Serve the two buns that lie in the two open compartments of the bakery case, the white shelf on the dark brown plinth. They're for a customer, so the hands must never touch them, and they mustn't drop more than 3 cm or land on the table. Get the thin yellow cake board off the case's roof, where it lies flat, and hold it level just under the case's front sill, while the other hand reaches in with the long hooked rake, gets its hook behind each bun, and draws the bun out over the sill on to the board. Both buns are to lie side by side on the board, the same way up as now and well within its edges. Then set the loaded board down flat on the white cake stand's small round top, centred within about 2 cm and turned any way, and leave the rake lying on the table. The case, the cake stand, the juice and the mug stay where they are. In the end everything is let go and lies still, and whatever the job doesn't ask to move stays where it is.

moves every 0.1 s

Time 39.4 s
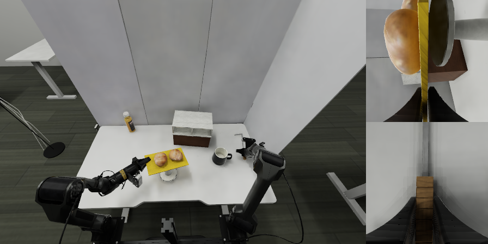C548 R611724384510588546598499481016 L457679345570518569488598487004

L499503500
L499503500
L499502500
L499502500
L499503500
L499502500
L499502500
L499503500
L499503500
L499502500
R500500500500500500520 L500503501499499501514
R500500500500500500520 L499503501499499501514
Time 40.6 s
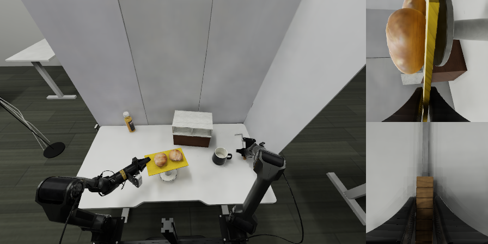C548 R611724384510588546598499481026 L457680345570518569488598486011

R500500500500500500516 L499503501499499501524
L499503500499499501515
R500500500500500500508 L499503501499499501521
R500500500500500500508 L499504500499499501514
L499504500499500501521
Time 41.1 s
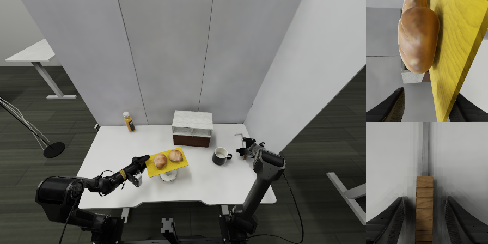C548 R611724384510588546598499481042 L457679346569518570489598486046

L500504500499500502514
R499491500 L500503500500500502520
R499481500 L500504500499500502514
R499466500 L499504500499500502508
R499453500 L499504500
